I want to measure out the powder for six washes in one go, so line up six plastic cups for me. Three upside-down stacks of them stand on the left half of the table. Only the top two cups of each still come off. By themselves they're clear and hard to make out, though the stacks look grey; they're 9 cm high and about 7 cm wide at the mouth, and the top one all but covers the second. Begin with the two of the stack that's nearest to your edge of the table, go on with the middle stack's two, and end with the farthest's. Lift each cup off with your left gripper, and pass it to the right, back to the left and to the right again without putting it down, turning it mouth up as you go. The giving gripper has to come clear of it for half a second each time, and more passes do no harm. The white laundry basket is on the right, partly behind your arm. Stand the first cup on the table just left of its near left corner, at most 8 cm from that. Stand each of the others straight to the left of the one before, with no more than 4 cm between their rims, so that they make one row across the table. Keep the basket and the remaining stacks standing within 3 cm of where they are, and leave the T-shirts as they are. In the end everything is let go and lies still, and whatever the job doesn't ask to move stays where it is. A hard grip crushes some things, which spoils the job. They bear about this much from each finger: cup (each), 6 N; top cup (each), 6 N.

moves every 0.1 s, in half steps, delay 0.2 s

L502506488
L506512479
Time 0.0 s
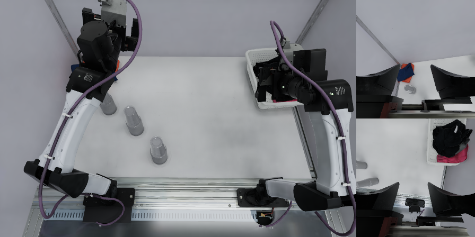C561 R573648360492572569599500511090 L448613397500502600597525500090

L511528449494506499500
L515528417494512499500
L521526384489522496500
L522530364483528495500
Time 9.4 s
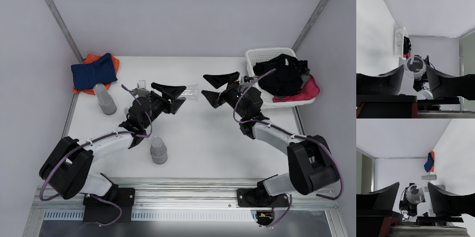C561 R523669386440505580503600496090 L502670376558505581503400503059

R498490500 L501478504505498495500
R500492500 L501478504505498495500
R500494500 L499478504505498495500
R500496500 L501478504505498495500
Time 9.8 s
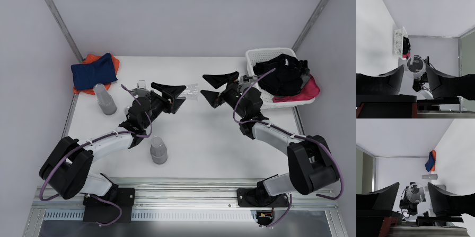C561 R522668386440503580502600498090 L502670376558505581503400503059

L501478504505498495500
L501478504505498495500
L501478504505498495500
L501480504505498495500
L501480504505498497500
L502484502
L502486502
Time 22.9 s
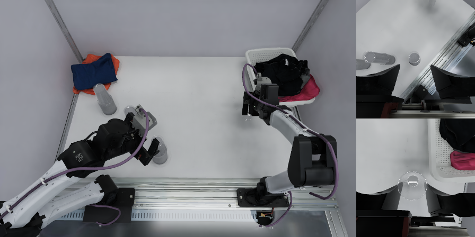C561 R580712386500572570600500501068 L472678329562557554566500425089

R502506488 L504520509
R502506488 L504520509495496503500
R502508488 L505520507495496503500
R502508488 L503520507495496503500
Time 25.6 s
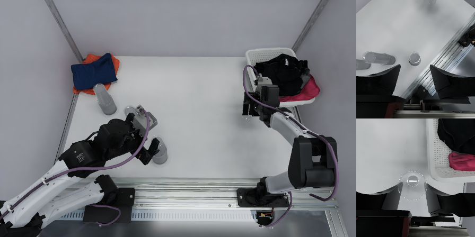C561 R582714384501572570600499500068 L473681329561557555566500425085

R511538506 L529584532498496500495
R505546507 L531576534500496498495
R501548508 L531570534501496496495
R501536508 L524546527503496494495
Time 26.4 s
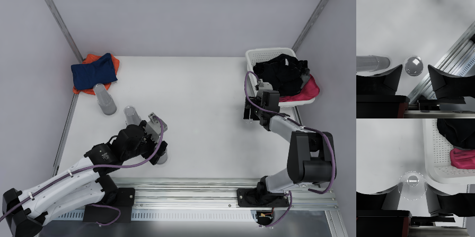C561 R584720384501570571600499500071 L478698334560559554567501425072

R496516501 L501516506498496500495
R496502501 L499518504498498502495
R496490501 L499518504496498501495
R496464499 L499518504496498501495
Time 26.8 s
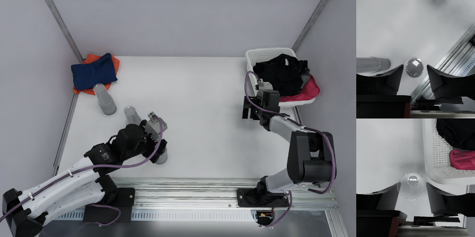C561 R584720384501570571600499500081 L478697335561558555567501426065

R496436499 L499518504496498501495
R493392505499498506509 L500518502496498501495
R488362508502498511509 L500518502496498501495
R471366501500500533506 L500518502496498501495
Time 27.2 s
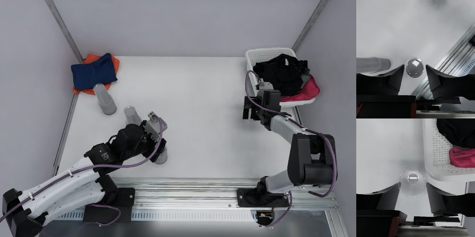C561 R584714384501571571600499500083 L478697335560558555567501426059

R457386490496502554500 L500518502496498501495
R436414482491502574500 L500518502496498501495
R416426483489502583500 L500518502496498501495
R395430487492500590500 L500518500496498501495
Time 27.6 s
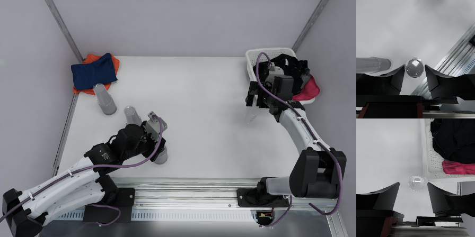C561 R581694386490565575599515500088 L478697335560557555567501426053

R384426491496500593500 L498518498495498503495
R379424497500502593500 L495506493495500503495
R376424502504502592500 L494494491493500505509
R367432505506502592500 L492472490493500505500
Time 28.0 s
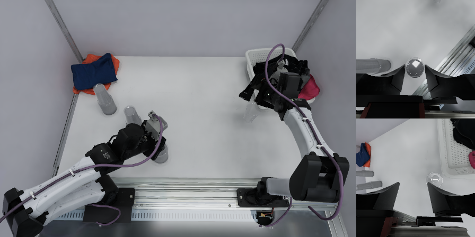C561 R568686384468559574585552495088 L479697336561556556567501426052

R367440505504502594500 L490450490493500505500
R370438509505502594500 L494424491
R376428512507504595500 L495408493
R378420515510504593500 L497390493498500500500
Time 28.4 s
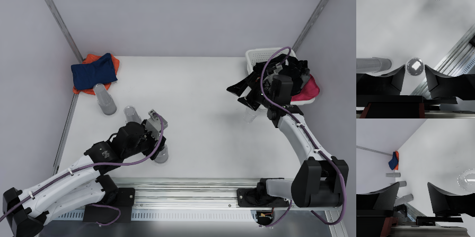C561 R550681383450542576558581494088 L478693336560558555567501426052

R381418517512506594500 L495380493496498499500
R389426521508508581500 L503394507485490481500
R397430520506510568500 L511416520476482463500
R433438521508510548500 L517454531466476449500
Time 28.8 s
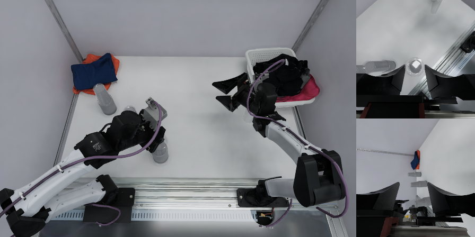C561 R530675383438517576521598495088 L480674337562555556568500426052

R470450519507510532500 L529468534464476439500
R498468522505510517500 L548462539468478429500
R503482519502508511500 L557462545471478424500
R501490516501506506500 L560468549469476421500
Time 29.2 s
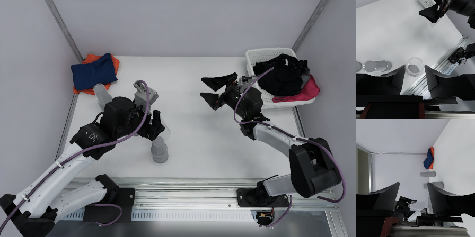C561 R522668384437505578504600498088 L480670344564549559576473440052

R500494514501504504500 L558466551472476420500
R500496514 L555462555472474418500
R500498514 L553456556476472419500
R500498512 L550452560476472417500
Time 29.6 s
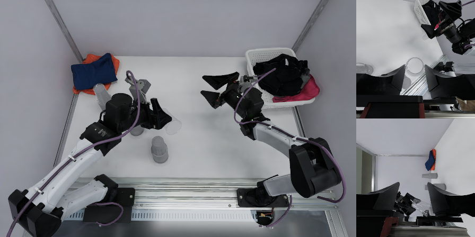C561 R522667384438503579503600498088 L486672352569537562569441458052

R498498512 L548452561476470417500
R498500512 L541450564476468417500
R498500512 L539448566478466417500
R500500512 L535438567478464417500
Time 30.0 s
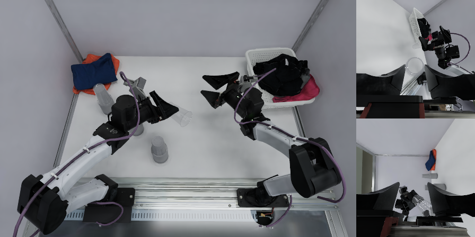C561 R522667384439503579503600498088 L492673359570525566552418476052

R500500512 L535432565480464417500
R498500512 L537432568483468424500
R498500512 L536440569486470432500
R498500512 L523456553492478452500
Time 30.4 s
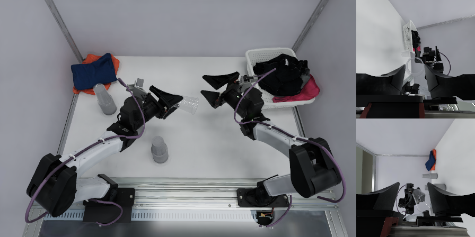C561 R522667384439503579503600499088 L499671370564512576522402497052

R498500512 L512458533500484465500
R498500512 L503442517509490475500
R498500512 L503440509512494480500
R498500512 L504454503509498485500
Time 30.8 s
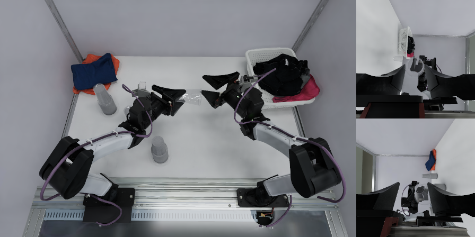C561 R522667384439503579503600499088 L501673376558508581507400505052

R498500512 L506462501506498489500
R498500512 L506468501503498492500
R498498510 L506472501503498492500
R499492506 L506472501503500492500
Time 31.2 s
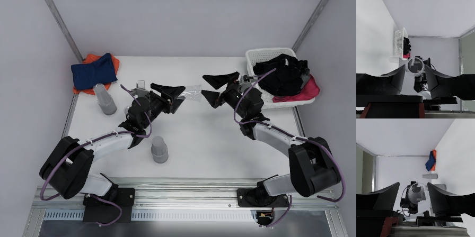C561 R522668385439503579502600498088 L501670377557504582504400503052

R499488504 L506472501503500492500
R499488504 L506472501503500494500
R499488504 L506474501503500494500
R499488504 L506472501505500495500
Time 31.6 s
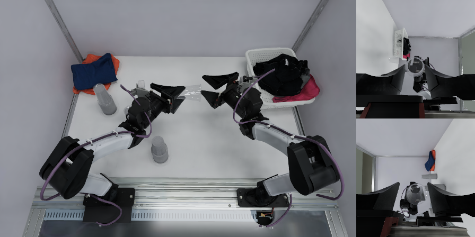C561 R522668385439503579502600497088 L501670377557504582503400503052

R499488504 L506472501505500495500
R499488504 L506474501503500494500
R499488504 L506472501505498495500
R499490504 L506474501505498495500
R503484505 L510460502506498491500
R509480506 L512446500508500487500
R498484498500496502500 L512446500508500489500
R486490489500492502500 L510446502508498489500
R466496474498486500500 L509450504508498489500
R450498463498482500500 L508454501508498491500
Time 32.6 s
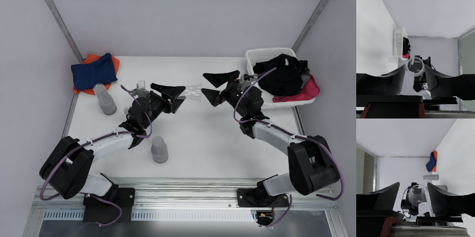C561 R522666386440502580501600499088 L501669377557504582503400503052

R437498454498478500500 L508454501508500491500
R437498452498478500500 L508454501508500491500
R445502456498478500495 L506470501505500495500
R447504454500478500495 L502486498502502498500
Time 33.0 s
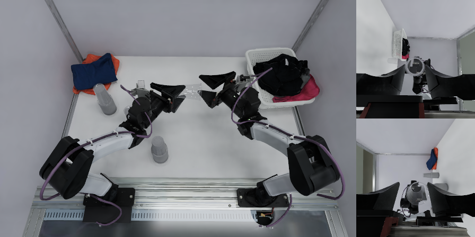C561 R518667383437502578501600498088 L501669377556503583502400502052

R469504470500486500495 L504486499
R483504481500490500495 L504488499
R487504483500492500495 L505488497
R489504484500492500495 L504488499
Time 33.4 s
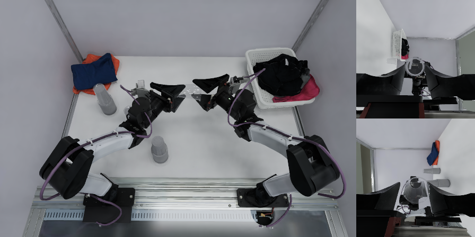C561 R513667380432502573501600498083 L501668377556502583501400502052

R489502484500492500495 L505490497
R489502484500492500495 L507490497
R487502483500492500495 L507492497
R489502484500492500495 L505494497
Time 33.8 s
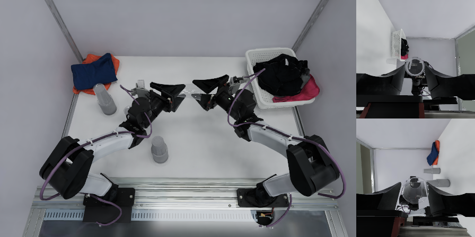C561 R512667380432502573501600498076 L501668377556501583501400501052

R489502484500492500495 L504494499
R487502483500492500495 L507496497
R487502483500492500495 L507498497
R487502483500492500495 L507498497
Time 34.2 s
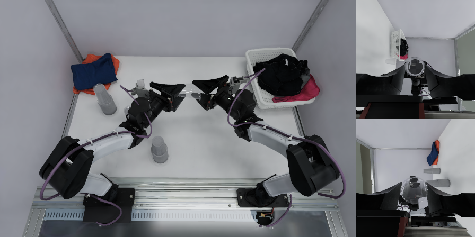C561 R512667380432502573501600498071 L501667377556500583500400500052

R489502484500492500495 L504500499
R489502484500492500495 L505500497
R489502484500492500495 L507502497
R489502484500492500495 L507502497
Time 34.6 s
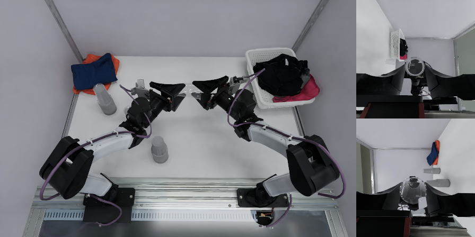C561 R512667380432503573501600498065 L501666377556499583500400499052

R489502484500492500495 L507504497
R488502486500492500495 L504504499
R488502486500492500509 L507504497
R488502486500492500500 L504504499495502503538
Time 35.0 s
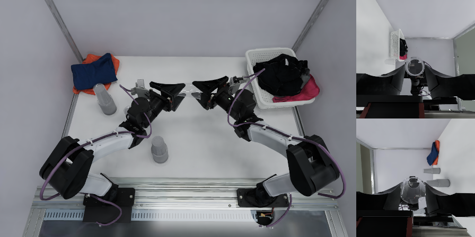C561 R512667380432503573501600498064 L501666377556499583500400499052

R490502486500492500500 L502504500495502503538
R494502491 L492502511495498503527
R508504503 L483498517498496502500
R511506508498506500500 L466496531500490500500
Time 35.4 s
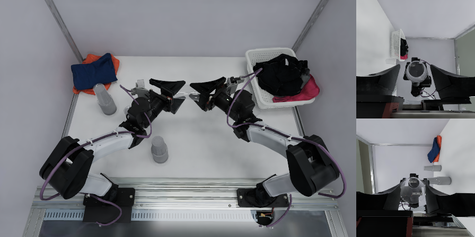C561 R509666376428502569501600499064 L501667377556501583501400501089

R512506510498508500500 L454492541500486500500
R512506510498508500500 L456492541500486500500
R512508510498508498500 L461492536500486500500
R514508513498508498500 L482492521500494500495
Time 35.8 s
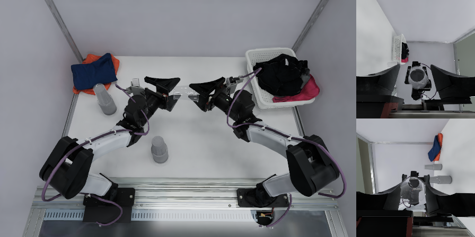C561 R509666376427501568501600499064 L494668383549502587501400501089

R514508513498508498500 L498490510500498500495
R514508513498508498500 L519490497500504500495
R514508513498508498500 L533490486500508500495
R514508513498508498500 L550488472500514500495
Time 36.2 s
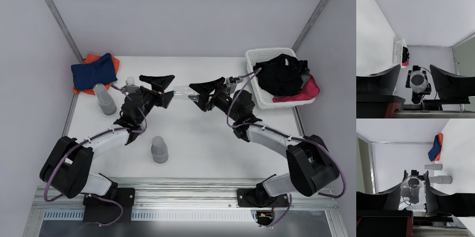C561 R509666376427501568501600499064 L491668385547502588501400502085

R512508512498508498500 L564488459500518498495
R512508510498508498500 L562488460500518498495
R511508508 L553488467500516498495
R511508508 L532488481500508498495
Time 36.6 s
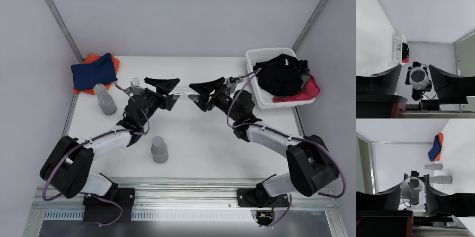C561 R509666376427501569501600499064 L498668379554502584501400502078

R511508508 L520486491502504498495
R509506508 L515488495502504500495
R509506508 L515488495500504500495
R509506508 L515488495500504500495
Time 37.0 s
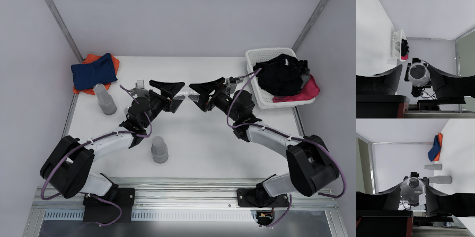C561 R509666376427502569501600498064 L501668378555502583501400502072

R507504505 L515490495500504500495
R507502507 L515490497500504500495
R507502507 L515490497500504500495
R509500508 L515488497500504500495
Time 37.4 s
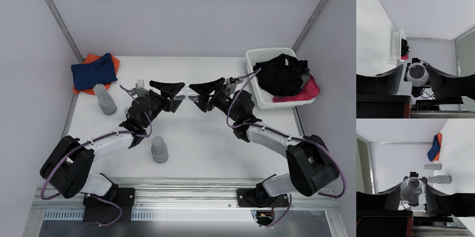C561 R509667376427503569501600498064 L501668378556502583501400502066

R509498508 L515490497500504500495
R509498508 L515490495500504500495
R507496507 L515490495500504500495
R507496507 L515490497500504500495
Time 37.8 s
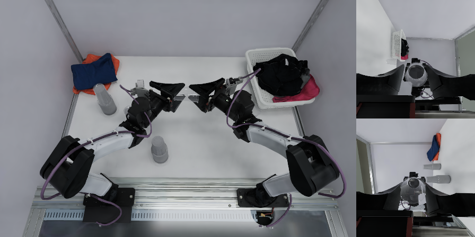C561 R509668376427503569502600497064 L501668378556501583501400501060

R507494507 L515492497500504500495
R509494508 L515492497500504500495
R509494508 L515494495500504502495
R507494507 L515494497500504502495
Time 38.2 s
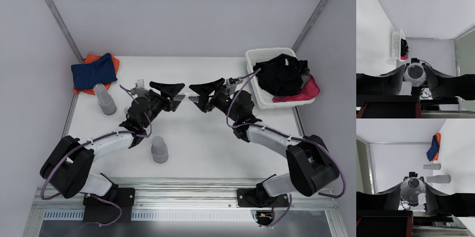C561 R509668376427504569502600497064 L501667378556501583500400501054

R507494507 L515496497498504502495
R507494507 L515496497498504502495
R509494508 L515494497498504502495
R512494510504506501526 L515496497498504502509
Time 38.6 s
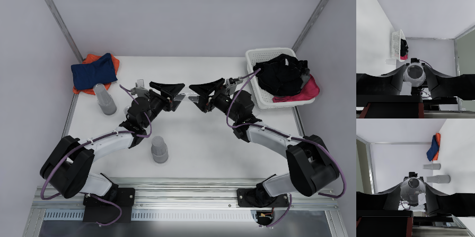C561 R509668376427504569502600497064 L501667378556500583500400501053

R514494513504506501526 L515494497
R525494521502510500519 L513494496
R534496526502512500500 L513492496
R550498537502516500500 L513490496
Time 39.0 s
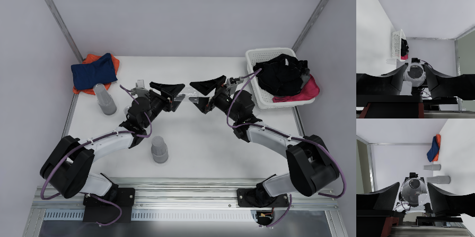C561 R510667377429503570502600498089 L501668378556502583501400502053

R561498543502520500500 L513488496
R560498541502520500500 L513488496
R553500534500516500500 L513488496
R531500520500510500500 L513488496
